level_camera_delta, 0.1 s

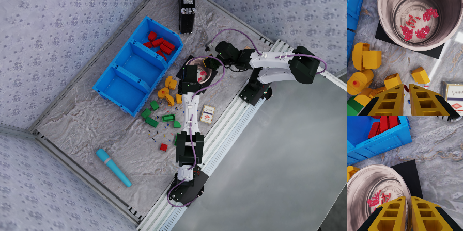R 169 1225 529, -65 72 26, 63 30 71, 6. L 78 1181 365, 4 95 31, 97 4 -23, 7. Camera 1290, 1 98 20, 100 -1 0

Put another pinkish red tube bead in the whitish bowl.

R500500500500500500495 L515513541497441477493
